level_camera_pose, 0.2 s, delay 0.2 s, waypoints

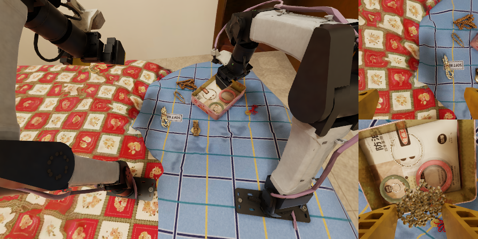R 156 439 435, -8 98 17, 84 -3 55, 48. L -233 256 362, 8 89 45, 99 -3 -11, 94. Camera 562, -6 84 53, 100 8 0
R539610359492598517584497555048 L442564341508589545599497489094

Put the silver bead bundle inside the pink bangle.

R543615365490599512582501557005
